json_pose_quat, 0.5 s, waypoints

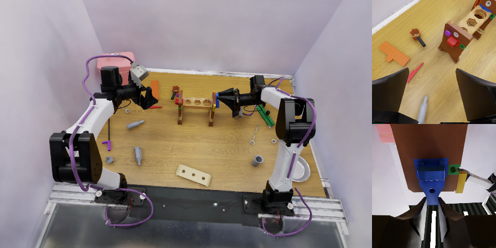R 421 -94 170, 0 97 -24, -100 1 2, 21. L 389 216 201, 63 -68 -38, -73 -68 1, 87. Camera -171 36 843, 54 2 -84, 6 -100 2
{"right": {"position": [0.421, -0.094, 0.170], "rotation": [0.433, -0.550, 0.563, 0.440], "gripper": 0.021}, "left": {"position": [0.389, 0.216, 0.201], "rotation": [0.223, 0.763, -0.328, 0.511], "gripper": 0.087}}

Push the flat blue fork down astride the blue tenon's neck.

{"right": {"position": [0.421, -0.093, 0.193], "rotation": [0.435, -0.549, 0.564, 0.437], "gripper": 0.000}}
